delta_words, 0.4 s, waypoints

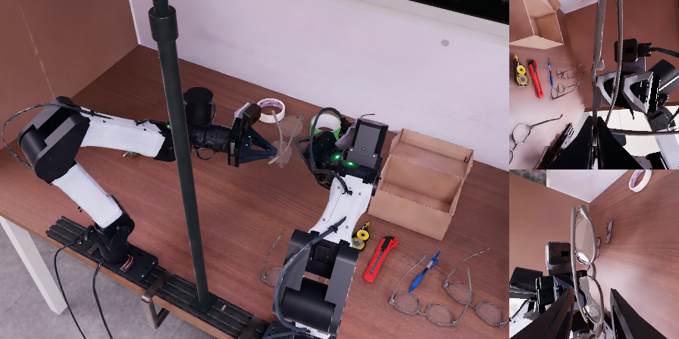R 99 737 777, -55 34 76, 45 89 -7, 34. L 34 755 786, 96 10 -25, 4 -97 -24, 4. Camera 1021, 0 72 70, 100 0 0

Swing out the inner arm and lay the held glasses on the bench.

R left 8 up 17 away 14 tipaway 4 tipright 1 L right 1 up 1 tipaway 0 close 4
